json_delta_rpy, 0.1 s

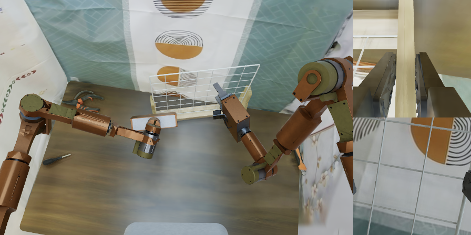R 511 -130 315, 88 45 -16, 8 19 98, 71. L 504 85 101, 45 6 -89, -12 99 0, 11. Camera 97 -3 1206, 35 0 -94, 1 -100 0

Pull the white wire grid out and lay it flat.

{"right": {"position": {"x": 0.5, "y": 6.0, "z": 6.3}, "rotation": {"roll": 1.0, "pitch": 0.0, "yaw": -3.8}}, "left": {"grip": 0.00}}
